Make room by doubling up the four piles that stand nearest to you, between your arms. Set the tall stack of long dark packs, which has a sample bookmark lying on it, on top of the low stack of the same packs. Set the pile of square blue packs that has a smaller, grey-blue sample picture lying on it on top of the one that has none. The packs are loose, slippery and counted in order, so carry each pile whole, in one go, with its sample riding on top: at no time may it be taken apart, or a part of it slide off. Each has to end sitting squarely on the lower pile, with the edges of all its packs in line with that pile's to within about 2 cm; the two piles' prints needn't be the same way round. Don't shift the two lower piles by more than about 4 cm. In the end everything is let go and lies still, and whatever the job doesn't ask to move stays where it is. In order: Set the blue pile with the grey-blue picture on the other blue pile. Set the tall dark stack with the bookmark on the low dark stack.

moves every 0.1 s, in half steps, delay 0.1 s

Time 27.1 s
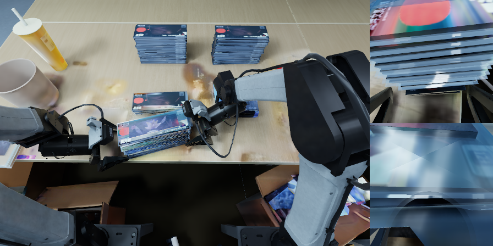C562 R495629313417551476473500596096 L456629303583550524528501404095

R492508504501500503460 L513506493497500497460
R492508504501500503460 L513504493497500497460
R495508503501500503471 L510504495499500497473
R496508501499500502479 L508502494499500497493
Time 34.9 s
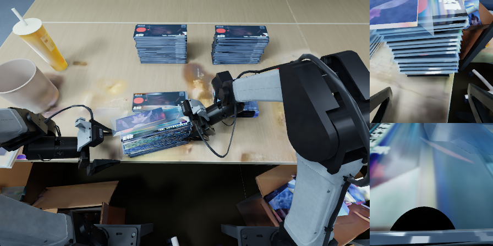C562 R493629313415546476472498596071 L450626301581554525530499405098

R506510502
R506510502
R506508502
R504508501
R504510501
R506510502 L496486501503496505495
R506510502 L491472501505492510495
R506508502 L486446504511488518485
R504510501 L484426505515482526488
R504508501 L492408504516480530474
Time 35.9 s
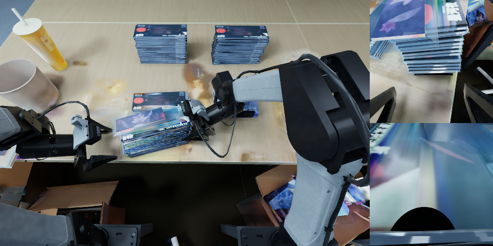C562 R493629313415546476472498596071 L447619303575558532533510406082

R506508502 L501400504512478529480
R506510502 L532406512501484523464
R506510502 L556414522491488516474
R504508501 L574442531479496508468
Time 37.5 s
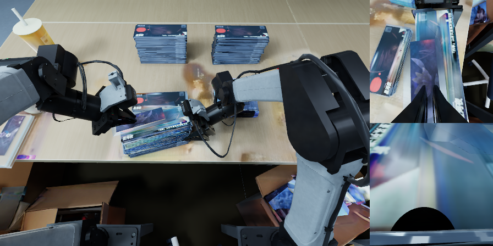C562 R493629313415546476472498596071 L469604311565574519528500404011

R506510502 L515500511497502501500
R506508502 L511498512
R504508501 L508494509
R504508501 L507494504
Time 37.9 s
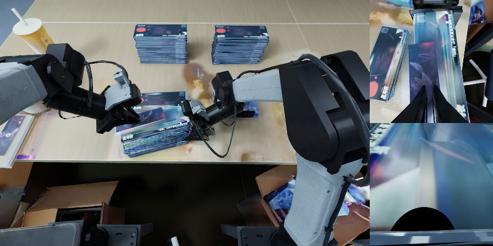C562 R493629313415546476472498596071 L470605312565574517527498404011

R506510502 L507494504
R506508502 L506494506
R506508502 L505494506
R504510501 L502494507
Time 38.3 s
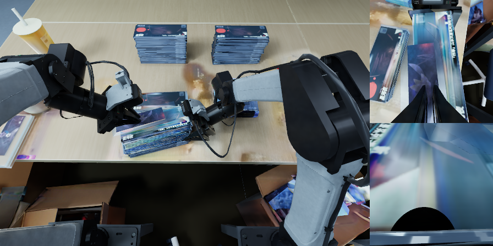C562 R493629313415546476472498596071 L471605312565574516527498404011

R504508501 L500494506
R506508502 L501496504
R506510502 L501496504
R506510502
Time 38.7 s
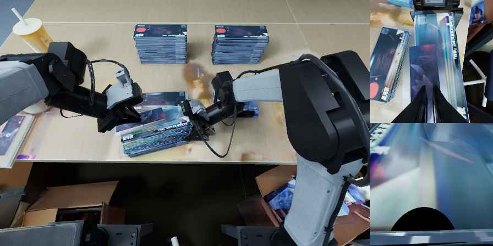C562 R493629313415546476472498596071 L471604313565574517527499404011

R504510499
R504510501
R506510502
R506508502 L500504500
R506508502 L501510503
R504510499 L499510502
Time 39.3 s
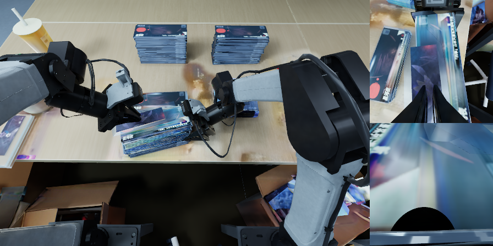C562 R493629313415546476472498596071 L471604313565574518527500404011

R504508501 L500514500
R504508501 L501520498
R506508502 L501524496
R506508502 L500528494
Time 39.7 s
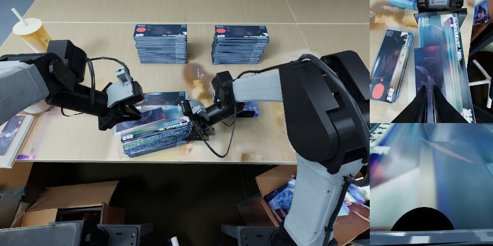C562 R493629313415546476472498596071 L471604315564574520527503404011

R506508502 L501528490494500500500
R504510501 L501526490492500500500
R504508501 L501524490492500500500
R506508502 L500522487492500500500
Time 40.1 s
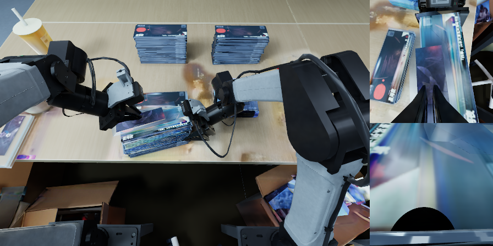C562 R493629313415546476472498596071 L471605315564574521527503404011

R506510502 L500522487492500500500
R506510502 L500524487492500500500
R504510501 L501520490492500500500
R504508501 L500514494
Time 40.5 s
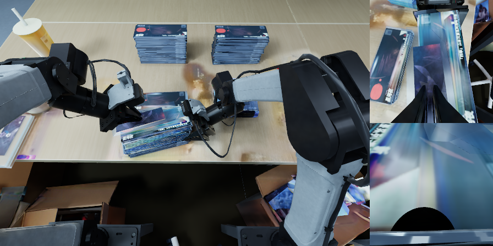C562 R493629313415546476472498596071 L471607314564574519527501404011

R506508502 L501506498
R506508502
R506510502
R504508501
R504508499
R506508502 L501504498
R506510502 L501506498
R506508502 L506506495
R504508501 L509506492
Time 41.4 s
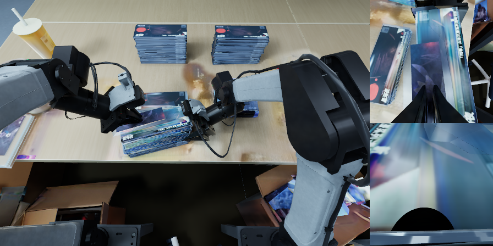C562 R493629313415546476472498596071 L471607314565574518527500404011

R504510501 L516506488
R506508502 L520506483
R506510502 L517506480
R506508502 L513506479
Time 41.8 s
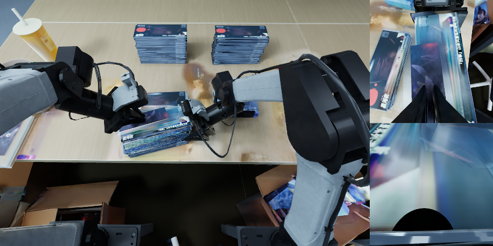C562 R493629313415547476472498596071 L474607314566573519527502404011

R504508499 L511508478495498503500
R504508501 L513508477494498505500
R504508501 L513508479494498505500
R506510502 L511508478492500504500
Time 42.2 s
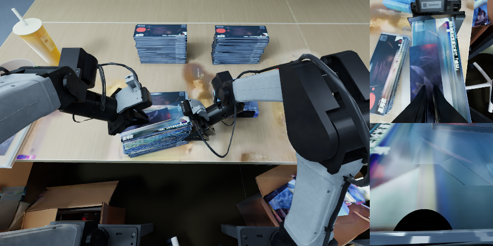C562 R493629313415547476472498596071 L477607313566573520527502404011

R506510502 L504508480492498504500
R506508502 L499508483494498505500
R504508501 L499508483494500505500
R504508501 L497508482494500505500
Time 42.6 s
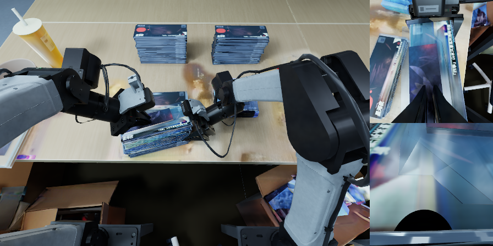C562 R493629313415547476472498596071 L477607312566572520527502404011

R504508501 L497508482494500505500
R506510502 L497508482494500505500
R506510502 L496508484494500505500
R506508502 L496510486492500504500
R504508501 L495510488492500504500
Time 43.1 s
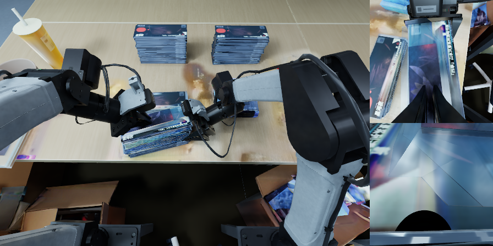C562 R493629313415547476472498596071 L478607312566573520527502404010

R504508501 L495508488493500502500
R504508501 L495508488493500502500
R506510502 L497508489493500502500
R506508502 L497508489493500502500
R506508502 L497508491493500502500
R504508501 L497506491493500502500
R504508501 L497506491493500502500
R506510502 L497506491495498503500
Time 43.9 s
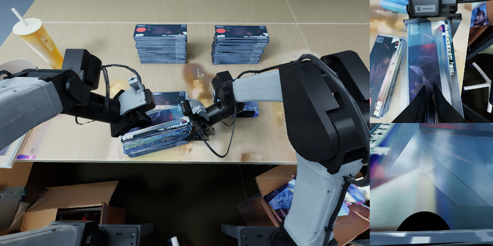C562 R493629313415547476472498596071 L478607311566573520527502404010

R506508502 L498506493
R506508502 L498506493
R504508499 L498508493
R504510499 L497506495
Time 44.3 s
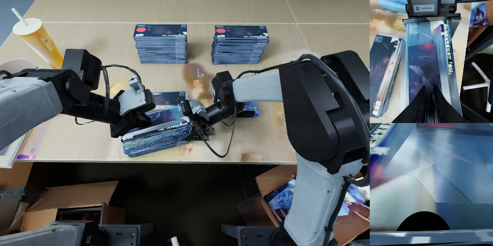C562 R493629313415547476472498596071 L477607311565573519527501404010

R504508501 L497508495
R506508502 L497506495
R506508502 L497506495
R506508502 L497506495
R504508501 L497508495
R504510501 L497506495
R506508502 L497508495
R506508502 L497498495
R506508502 L497490497
R504508499 L487474494498500499513
R504508501 L476458495501502498513
R504510501 L450452491504502493537
R506508502 L432444496514502490530
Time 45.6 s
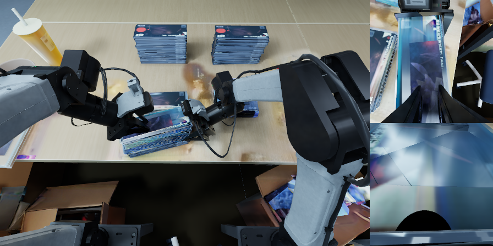C562 R493629313415547476472498596071 L474607306564576512527492404037

R506508502 L429438507523502486516
R504506501 L432444510529502480529
R503504499 L435452513535502475529
R500502500499500496490 L431460514538500472515
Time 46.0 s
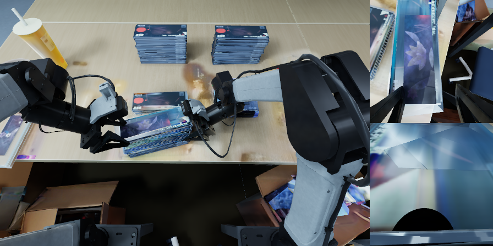C562 R493629313415547476472498596071 L460605301566574513532489406081

L456466522536502478500
R502502501499500496514 L466492523535500475516
L467514525537496474516
L457536522536492471509
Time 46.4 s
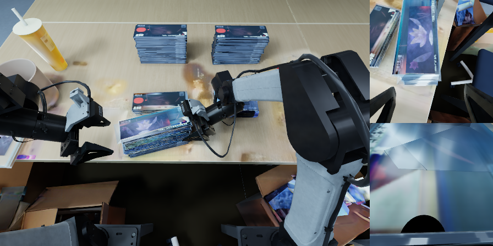C562 R495632313420555476471499596082 L453606297572567517532488406096

R487480500496502513500 L465550533537492474500
R480470502498502520500 L479556546542496479500
R480470502498502520500 L490562553545498484500
R480470502498502520500 L487540557545496491500
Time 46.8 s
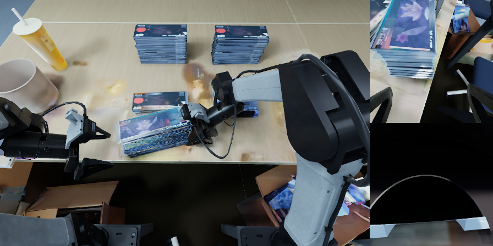C562 R496633313421557476471501596083 L451618294581556517532483407097

R482472503498502520508 L493536565544494493500
R484474504499500518508 L500532569544494493500
R487476502499500516500 L505534564540494492500
R489480501498500514500 L513524565536496492500
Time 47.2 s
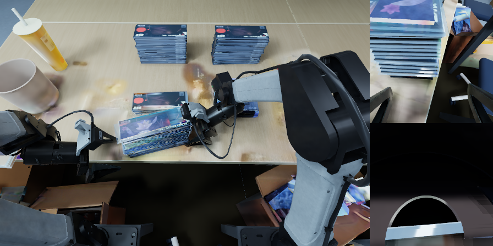C562 R495632313419554477472500596090 L453627295583552520531486406097

R493484502498500512500 L513510567535496494500
R493486502499500510500 L513500567535494494500
R495488503499500510500 L510496564531492493500
R495488503499500510500 L507492559528492492500
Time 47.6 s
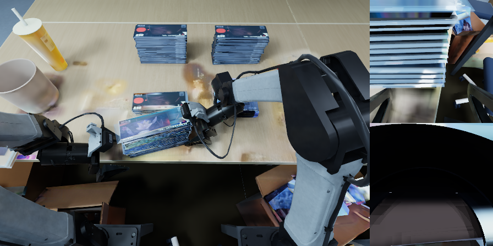C562 R495632313419553477472500596090 L457631296584550520529490405097

R495488503499498510500 L507488559528492492500
R496490501499498510500 L508486557526492491500
R496490501497498510500 L508484555526494489500
R496490501498498508500 L509482553526496489500
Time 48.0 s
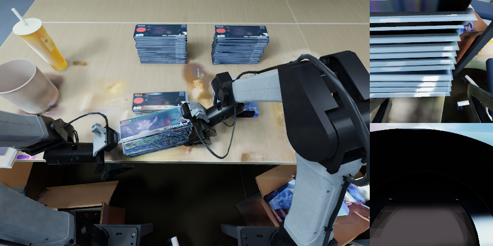C562 R495632313418552476472500596090 L459632298584550521529491405097

R497492503 L509482551524496491500
R497492503 L506482548524496491500
R499496502 L503482545524494491500
R502500501500500500460 L500480542524494491460
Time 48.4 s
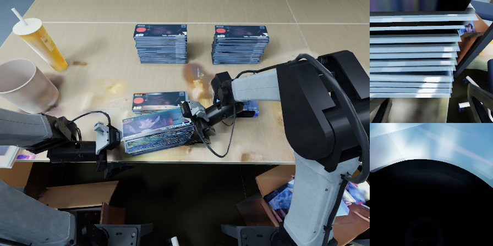C562 R494630313417549475471499596090 L460632299585549521529491405097

R502502501501502498460 L500480542521496492460
R502502501501502498476 L498480541521496492471
R502502501501502498476 L500478540522496490491
R502502501501502498476 L501478538519496491500
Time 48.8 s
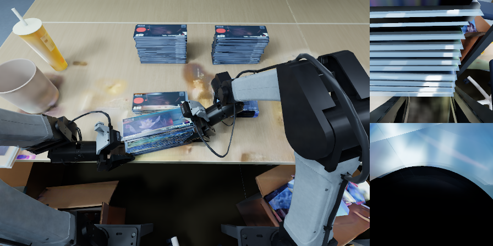C562 R494630313417549475471500596075 L460632300584549523530493405050

R500502500 L500478534518496491500
R502502501 L501478532518498491500
R500502500 L502480526516498490500
L503484518511498493500
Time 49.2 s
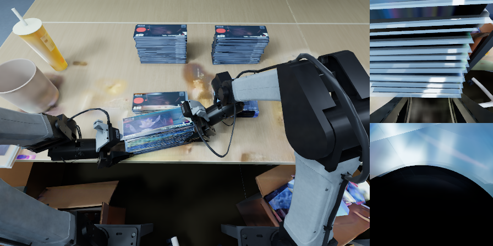C562 R494630313416549476472500596075 L460631303585546525530497405049

L501488511508498494500
R503502497 L500492508
R503502497 L498492506
R503502497 L498494506
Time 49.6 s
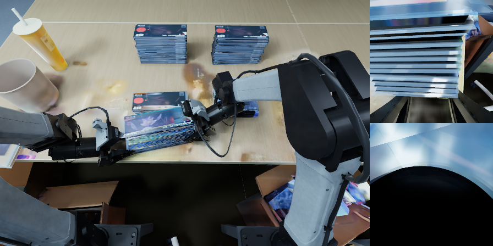C562 R494630314416549476473500596075 L460630303586544527531498405049

R501502496 L498496506
R501502496 L499496504
R501502496 L499496504
R503502497 L499496504
R503502497 L499496504
R501502496 L499496504
R501502496 L499496504
R501502496 L499496504
R501502496 L499496504
R501502496
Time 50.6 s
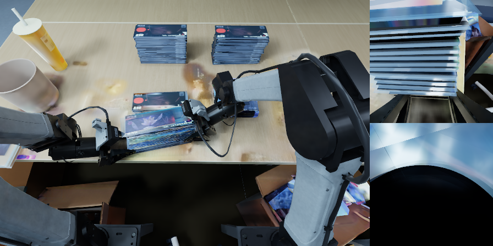C562 R494630314416549477473500596075 L461629304586542527531499405049

R501502496
R501502496 L496502501
R501502496 L496504501
R501502496 L496504499
R501502496 L498504499
R501502496 L498504499
R501502496 L498504499
R501502496 L496504499499500504520
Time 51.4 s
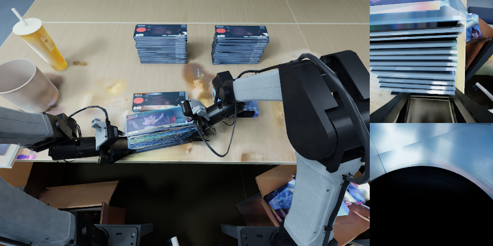C562 R494630314416549477473499596075 L461629304587542528531499405049

R501502496 L494502500499500504520
L493504496497502503530
L497508489492506504520
L495512488491508503520
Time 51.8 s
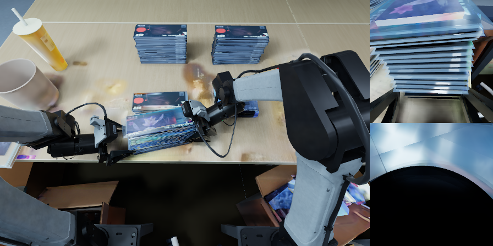C562 R495630313417550476472499596075 L459627308586541530530506405088

R497502503 L498518480483512501510
R497502503 L501522477479512500505
R497502503 L504526474475512499500
R497502503 L506526466475510501500
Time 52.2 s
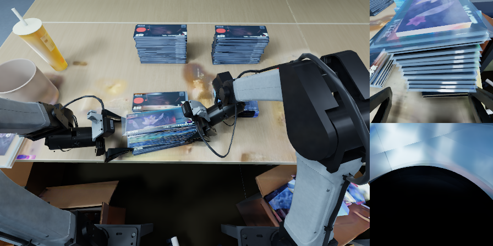C562 R495630313417550476472500596075 L458625311587540527526509404098

R499502504 L507528463475508501500
R499502504 L508528461475504501500
R499502504 L509530459475504501500
R499502504 L509530459475504501500
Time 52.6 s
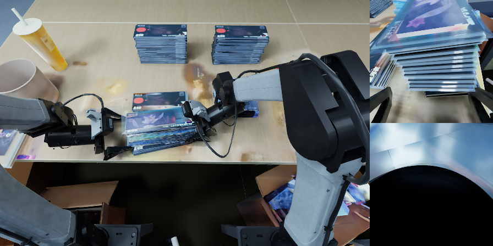C562 R495630313417550476472499596075 L458625311588540527525510404098

R499502504 L509530459473504500500
R499502504 L507528463475502501500
R499502504 L506522468480502502500
R499502504 L505512478487502502500
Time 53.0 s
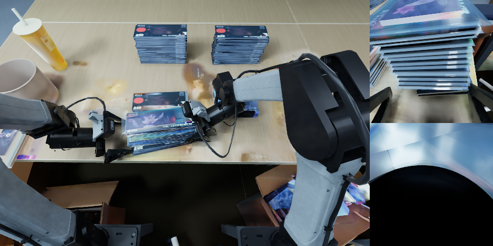C562 R495630313417550476472500596075 L459628308588542522523502403098

R499502504 L502506488493500502500
R499502504 L501504496
R499502504
R499502504
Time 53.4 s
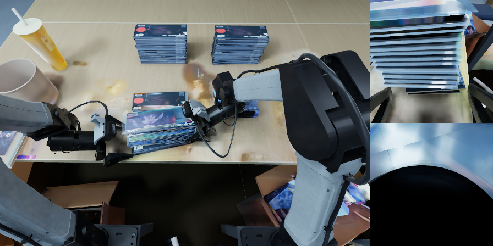C562 R495630313417550476472500596075 L459629306588543520523498403098

R499502504 L498498506
R499502504 L498498506
R499502504 L498498506
R499502504 L499498504
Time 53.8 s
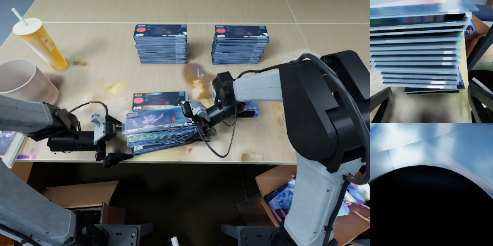C562 R495630313417550476472500596075 L459629306588543520523498403098

R499502504 L499498504
R499502504
R499502504
R499502504
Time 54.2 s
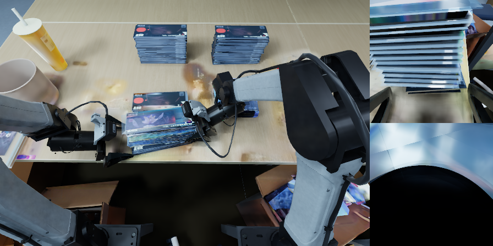C562 R495630313417550476472500596075 L459629306588544521523499403098

R499502504 L504498501
R499502504 L505498504
R499502504 L509498505
R499502504 L511496505
R499502504 L515496505
R499502504 L517494507
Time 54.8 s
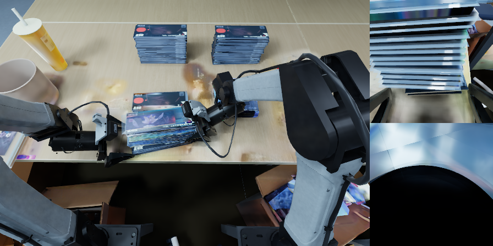C562 R495630313417550476472500596075 L460630306588544520523498403098

R499502504 L516492509
R499502504 L515488511
R499502504 L515488511
R499502504 L514488510
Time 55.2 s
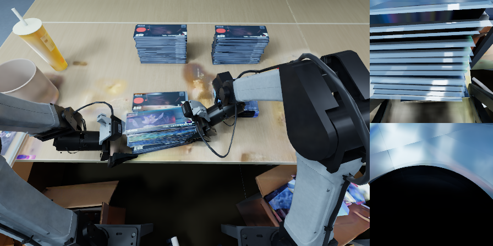C562 R495630313417550476472500596075 L462631306587545519523497403098

R499502504 L512488510
R499502504 L510488509505500497500
R499502504 L508488509505500497500
R499502504 L506486508505500497500
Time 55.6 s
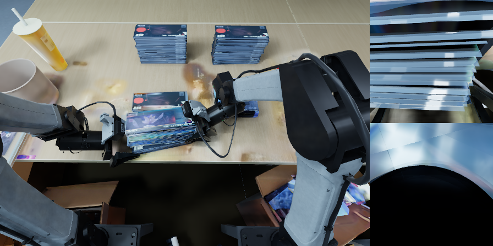C562 R495630313417550476472500596075 L464631307587545519523497403098

R499502504 L504486508505500497500
R499502504 L504486508505500497500
R499502504 L504486508505500497500
R499502504 L502488507505500497500
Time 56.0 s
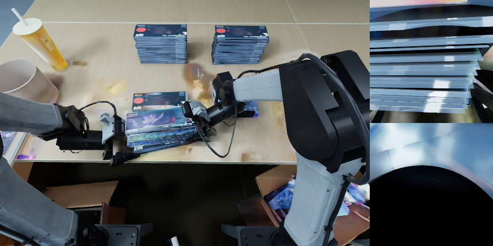C562 R495630313417550476472500596075 L464630307587545519523498403098

R499502504 L500492506
R499502504 L499496504
R499502504
R499502504
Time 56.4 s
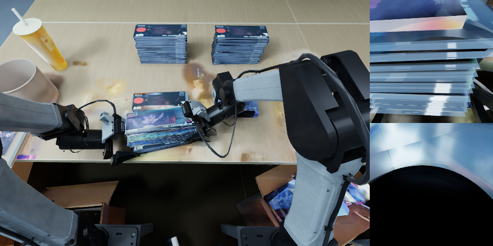C562 R495630313417550476472500596075 L464629307588543520523498403098

R499502504
R499502504
R499502504
R499502504
R499502504
R499502504
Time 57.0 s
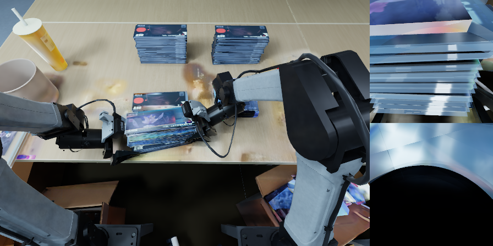C562 R495630313417550476472500596075 L464629308588543520523499403098

R499502504
R499502504 L501500496500498500494
R499502504 L501502496500498500494
R499502504 L502502494500498500489
R499502504 L503502490500496500492
R499502504 L504502489498496499489
